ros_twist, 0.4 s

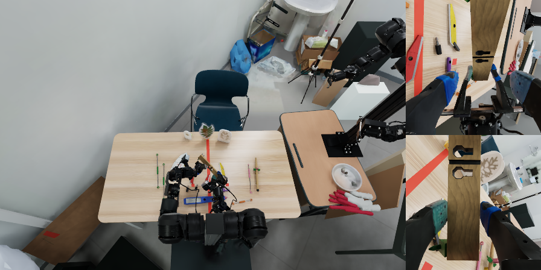R 319 -58 136, 98 0 -19, 16 -56 81, 32. L 332 19 181, 33 -75 -57, 13 -56 82, 57. Camera -97 46 1329, 49 -3 -87, -4 -100 1

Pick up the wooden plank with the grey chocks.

right_twist: {linear: {x: 0.000, y: 0.007, z: 0.002}, angular: {x: -0.04, y: -0.03, z: 0.04}}
right_gripper: {position: 0.000}
left_twist: {linear: {x: 0.009, y: -0.010, z: -0.008}, angular: {x: -0.02, y: 0.03, z: -0.01}}
left_gripper: {position: 0.056}
